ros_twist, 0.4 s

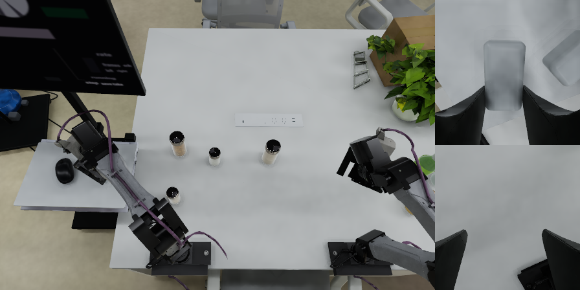R 220 -266 200, 50 -27 -82, -47 -89 0, 87. L 219 554 199, 15 49 -86, 90 -43 -8, 40. Camera -124 193 1064, 46 -1 -89, 0 -100 1

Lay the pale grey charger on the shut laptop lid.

right_twist: {linear: {x: 0.000, y: 0.000, z: 0.000}, angular: {x: 0.00, y: 0.00, z: 0.00}}
right_gripper: {position: 0.087}
left_twist: {linear: {x: 0.000, y: 0.000, z: -0.028}, angular: {x: 0.00, y: 0.00, z: -0.01}}
left_gripper: {position: 0.000}
